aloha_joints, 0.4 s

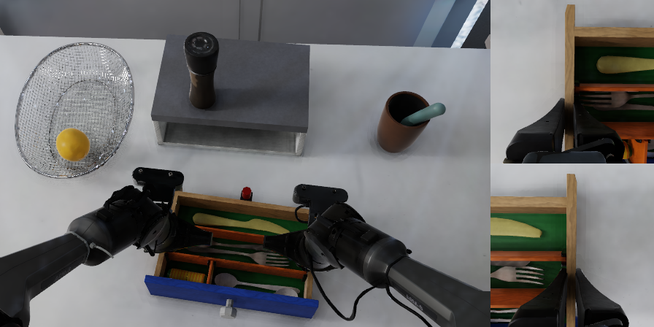R joints 40 101 -56 -9 41 50, 285 -118 51, 20 -3 -98, -12 -99 0, 9. L joints -35 102 -56 8 34 -35, 312 125 47, 25 -4 -97, -12 -99 1, 9. Camera 5 7 861, 49 -1 -87, 2 -100 3
[-0.608, 1.778, -0.972, 0.135, 0.596, -0.612, 0.09, 0.691, 1.765, -0.981, -0.165, 0.718, 0.876, 0.09]

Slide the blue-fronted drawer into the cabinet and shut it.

[-0.501, 1.821, -1.121, 0.102, 0.679, -0.508, 0.00, 0.639, 1.890, -1.229, -0.133, 0.818, 0.759, 0.00]
